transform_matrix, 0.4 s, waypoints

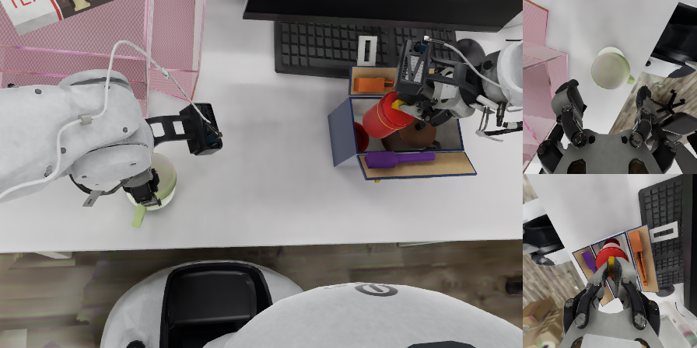R 403 -215 216, 11 36 -93, 96 -29 0, 9. L 308 192 136, 4 -17 -98, -97 -26 0, 92. Camera 151 189 851, 20 -24 -95, -4 -97 24
right matrix: 0.271 0.957 0.106 0.403 0.887 -0.291 0.359 -0.215 0.374 -0.003 -0.927 0.216; gripper: 0.009
left matrix: 0.258 -0.965 0.042 0.308 -0.950 -0.262 -0.169 0.192 0.174 0.004 -0.985 0.136; gripper: 0.092

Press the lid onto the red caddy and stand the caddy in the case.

right matrix: 0.271 0.957 0.107 0.405 0.886 -0.291 0.361 -0.215 0.376 -0.003 -0.926 0.155; gripper: 0.000
left matrix: 0.258 -0.965 0.043 0.308 -0.950 -0.262 -0.170 0.192 0.175 0.003 -0.985 0.136
